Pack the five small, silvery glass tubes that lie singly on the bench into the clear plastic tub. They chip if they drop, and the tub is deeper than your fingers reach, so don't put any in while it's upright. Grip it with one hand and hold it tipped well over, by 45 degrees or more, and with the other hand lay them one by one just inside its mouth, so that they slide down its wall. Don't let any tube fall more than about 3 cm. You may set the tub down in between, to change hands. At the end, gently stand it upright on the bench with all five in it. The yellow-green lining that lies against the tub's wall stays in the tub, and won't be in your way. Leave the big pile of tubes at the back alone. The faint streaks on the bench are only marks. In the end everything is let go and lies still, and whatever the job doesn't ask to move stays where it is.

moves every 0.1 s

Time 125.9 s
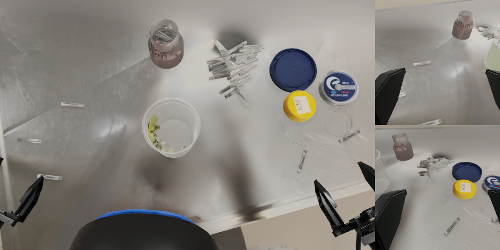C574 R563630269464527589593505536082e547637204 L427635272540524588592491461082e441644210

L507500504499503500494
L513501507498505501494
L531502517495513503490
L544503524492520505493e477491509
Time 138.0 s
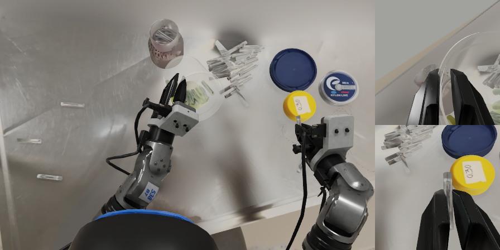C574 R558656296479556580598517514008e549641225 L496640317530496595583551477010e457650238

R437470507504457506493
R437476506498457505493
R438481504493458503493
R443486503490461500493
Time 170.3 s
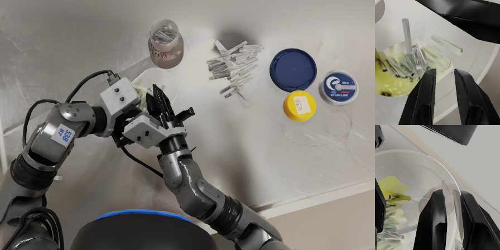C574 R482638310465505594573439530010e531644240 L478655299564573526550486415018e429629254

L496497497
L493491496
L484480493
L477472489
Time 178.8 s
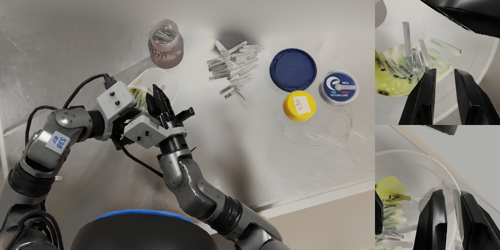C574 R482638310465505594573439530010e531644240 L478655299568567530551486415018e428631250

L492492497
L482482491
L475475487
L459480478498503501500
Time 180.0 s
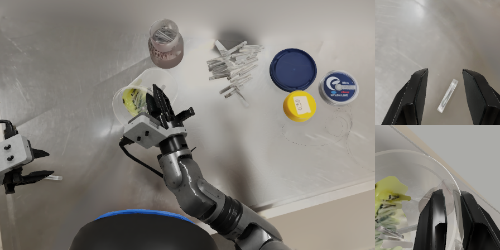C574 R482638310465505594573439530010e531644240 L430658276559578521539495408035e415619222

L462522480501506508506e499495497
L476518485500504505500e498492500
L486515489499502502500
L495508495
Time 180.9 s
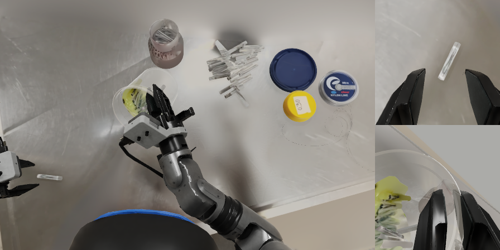C574 R482638310465505594573439530010e531644240 L420666271554582519533500406040e415618222

L499501497
hold
hold
hold
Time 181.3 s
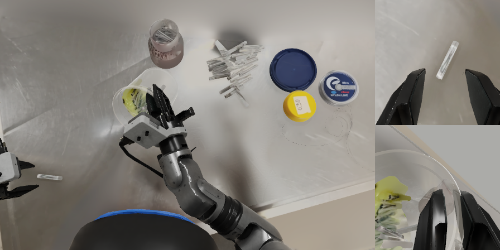C574 R482638310465505594573439530010e531644240 L419666271554582519533499406040e415618221

hold
L501505501
L503509502
L505515503
L505520501
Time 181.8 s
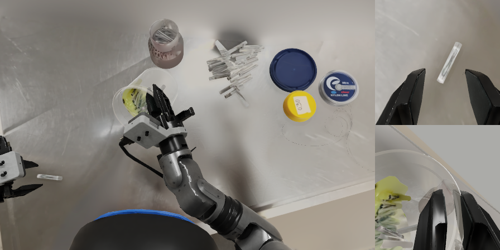C574 R482638310465505594573439530010e531644240 L421669271555582519534499406040e415620222

L504519501e501505505
L503517500e501503505
L502512499
L502507501
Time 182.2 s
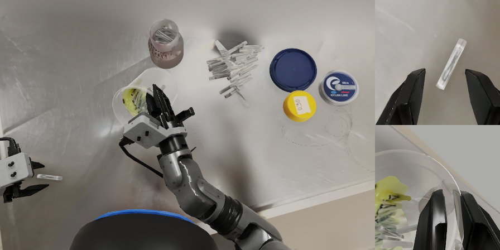C574 R482638310465505594573439530010e531644240 L421674272554582519534499406040e416621224

L501504500500501500460
L501503500500501500460
L501502499500500500476
L501502499500500500493
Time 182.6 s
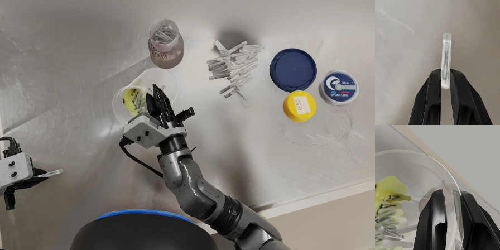C574 R482638310465505594573439530010e531644240 L421674272554582519533499406008e416622224

L501502499499500501494
L501503499499500500494
L502495500
L503488500
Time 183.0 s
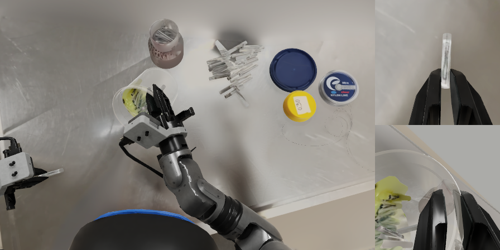C574 R482638310465505594573439530010e531644240 L422674272554582519534499406008e416622224

L514472506499499499494
L525456517501498498494
L541449526501495495494
L551449531500492492494
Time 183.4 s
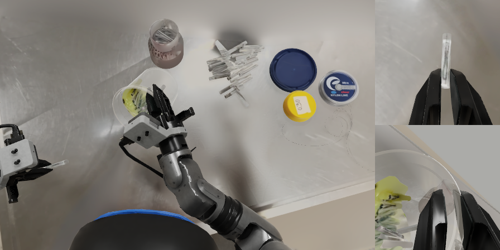C574 R482638310465505594573439530010e531644240 L428663275554582518536496407008e414614223

L557454532499491491494
L559459530498491491494
L558471525496491492494
L556481520493491492494
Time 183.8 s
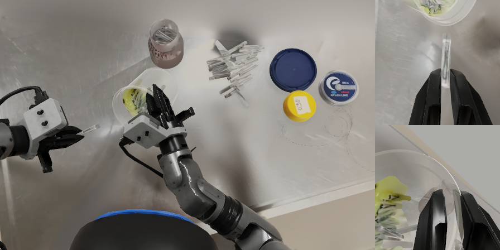C574 R482638310465505594573439530010e531644240 L452645290561574527546494411008e414611235

L551494516492493494494
L547503513492495496494
L538515510493497499494
L531521509495498501494
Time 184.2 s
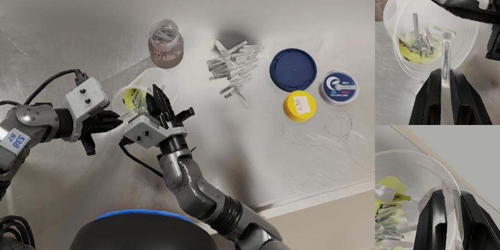C574 R482638310465505594573439530010e531644240 L469646296565572525550485414008e419617249

L523523509498499502494
L519520510
L513515510
L512511509
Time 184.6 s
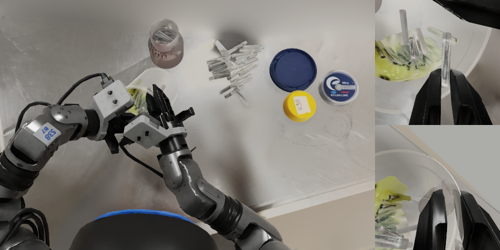C574 R482638310465505594573439530010e531644240 L476654297564574523550483415008e424623253

L508505508
L507501507
L504497506503500500494
L503495506503500499494
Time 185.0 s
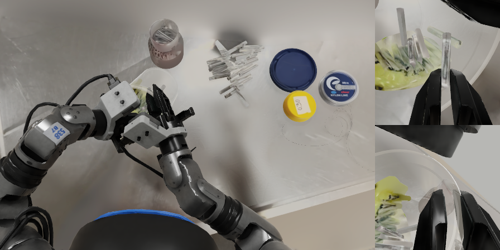C574 R482638310465505594573439530010e531644240 L477657298563574523551483416008e426624254

L502493505503501499494
L502493505503501499494
L502494504
L502494504
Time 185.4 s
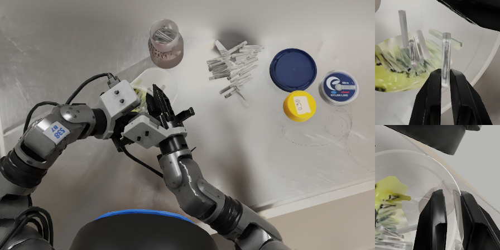C574 R482638310465505594573439530010e531644240 L478656298563574524551484415008e426624254

L501495503
L501496502
L501497501
L500498501
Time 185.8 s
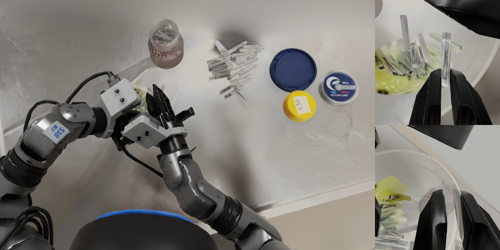C574 R482638310465505594573439530010e531644240 L478655299564573525550485415008e426624254

hold
hold
hold
hold
L500500500500500500514
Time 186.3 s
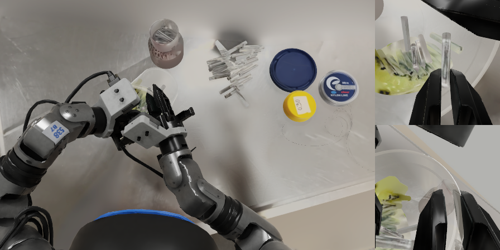C574 R482638310465505594573439530010e531644240 L478655299564573525550485415009e426624254

L500500500500500500511
L500500500500500500507
hold
hold
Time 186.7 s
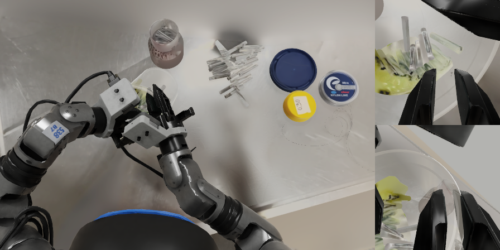C574 R482638310465505594573439530010e531644240 L478655299564573525550485415018e426624254

hold
L496496498
L492492497
L482481492
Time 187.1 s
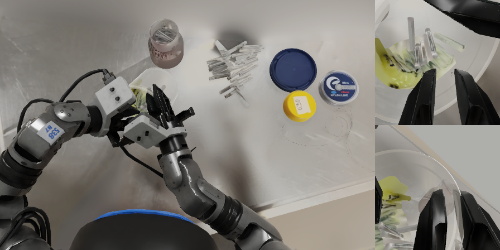C574 R482638310465505594573439530010e531644240 L476653300563573527551487415018e425623254

L474474486
L463470482505500494500
L459470480512500489500
L464470486519500486500
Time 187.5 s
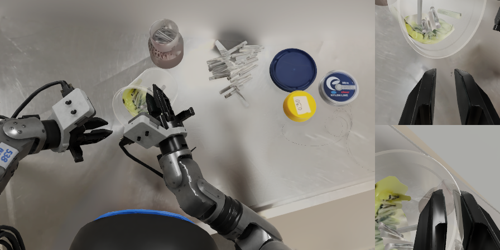C574 R482638310465505594573439530010e531644240 L460647291566569530552486416018e416616239

L473465494523501486500
L480470502521500490500
L483480503515499494500e502512481
L490490503508499497500
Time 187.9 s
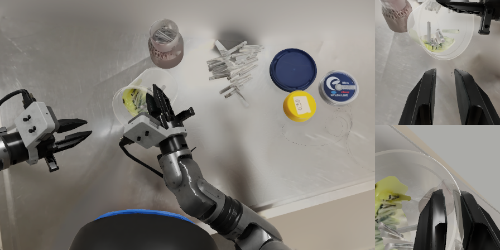C574 R482638310465505594573439530010e531644240 L454639290574553542551497414018e414617227

L494498500
L497501499
L498503499
L498503499
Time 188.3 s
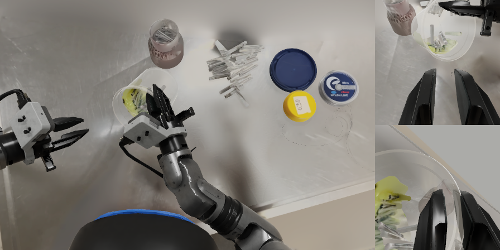C574 R482638310465505594573439530010e531644240 L453637291574551544551500414018e414618226

L498503498
L498503498
L499502499
hold
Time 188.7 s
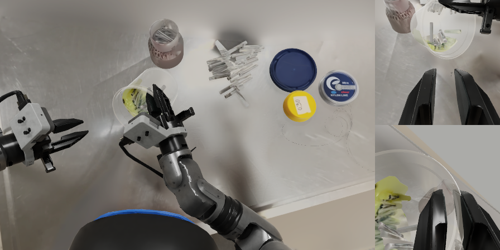C574 R482638310465505594573439530010e531644241 L453638290574552543552498414018e414618226

hold
R503499503
R505498506499499501490
R509497510493498503490
R510495513488497506490
R511496513482496508490
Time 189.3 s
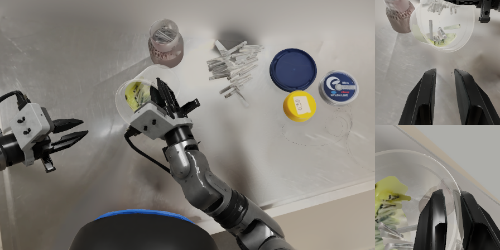C574 R484637313462510592574444536010e532643243 L453638290574552543552498414018e414618226

R511500511479496509490
R510503509477496509490
R509506508476495509490
R507508507475495508490
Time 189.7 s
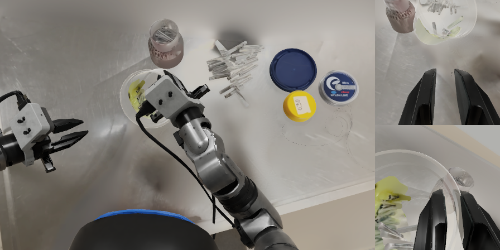C574 R487637317456528585577463552010e531641248 L453638290574552543552498414018e414618226

R507511505475495507490
R506516504475496506490
R506518503476496505490
R506518503479496504490
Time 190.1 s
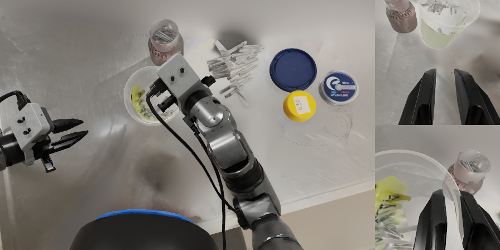C574 R489641319448548571575487564010e530636255 L453638290574552543552498414018e414618226

R504517502481496503490
R504516501483497502490
R503514501484497502490
R503514501487497502490
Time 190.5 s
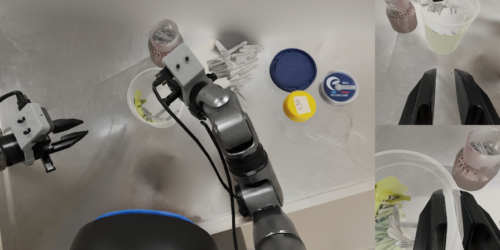C574 R490646320444559558573502568010e531633259 L453638290574552543552498414018e414618226

R503513502489498502490
R502511502493499502490
R501509503496499502490
R501506502
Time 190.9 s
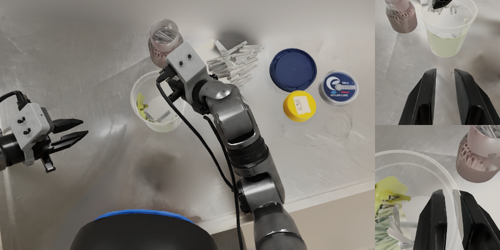C574 R490651320443563553572508569010e531632260 L453638290574552543552498414018e414618226

R501504501
hold
hold
hold
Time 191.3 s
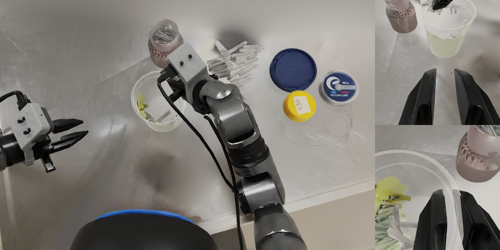C574 R490652320442563552572509569010e531632260 L453638290574552543552498414018e414618226

hold
hold
hold
hold
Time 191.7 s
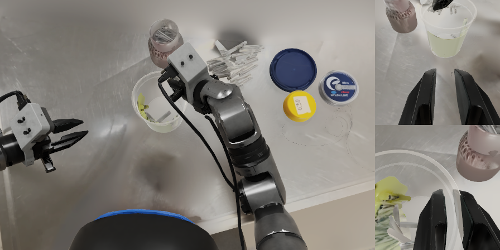C574 R490652320442563552572509569010e532632260 L453638290574552543552498414018e414618226

hold
R500499500501500500526
R500499500501500500526
R500500500500500499519
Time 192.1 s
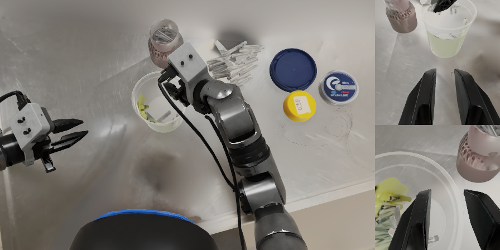C574 R490651320442562552571509569034e532632260 L453638290574552543552498414018e414618226

hold
hold
hold
hold
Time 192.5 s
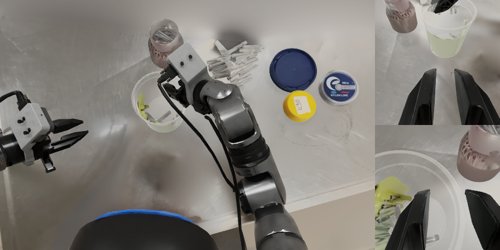C574 R490652320442563552571509569035e532632261 L453638290574552543552498414018e414618226

R501493501
R501485501
R507472500502500501500
R512461499504500502500
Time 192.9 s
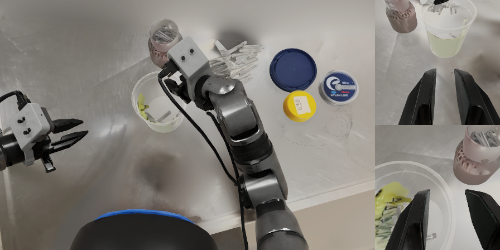C574 R492645321443563553572507569035e533630262 L453638290574552543552498414018e414618226

R520467499509500504500
R524478499512500505500
R519488499512500505500
R511490500510500504500
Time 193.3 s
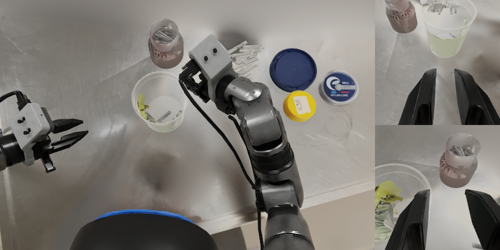C574 R499639320441554560572501569035e539631260 L453638290574552543552498414018e414618226

R504493501506500503500
R503496501503500502500
R501498501
hold
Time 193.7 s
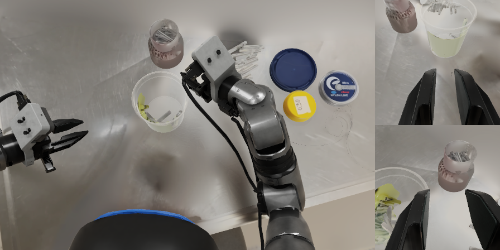C574 R500638320440551562572500570035e539632259 L453638290574552543552498414018e414618226

hold
hold
hold
hold
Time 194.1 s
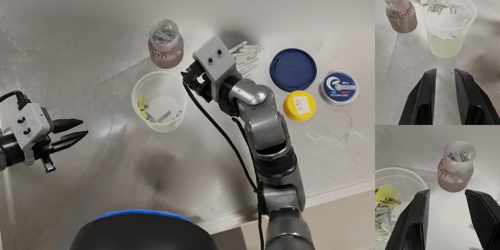C574 R500637321440550562572500569035e539632259 L453638290574552543552498414018e414618226

hold
hold
hold
hold
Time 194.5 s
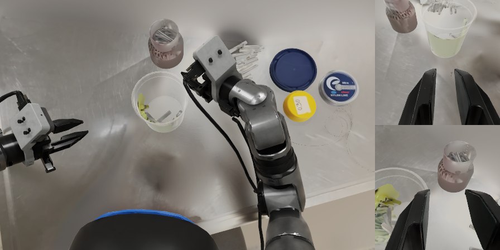C574 R500637321440550562572500570035e539632259 L453638290574552543552498414018e414618226

hold
hold
hold
hold
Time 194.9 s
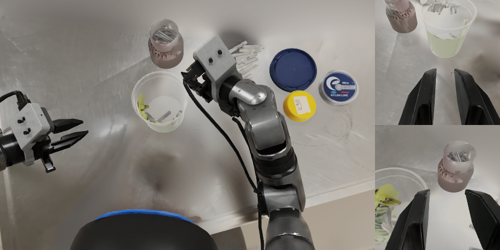C574 R500637321440550562572500569035e539632259 L453638290574552543552498414018e414618226

hold
hold
hold
hold
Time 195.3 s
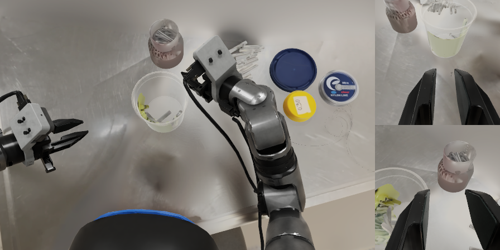C574 R500637321440550562572500569035e539632259 L453638290574552543552498414018e414618226

done
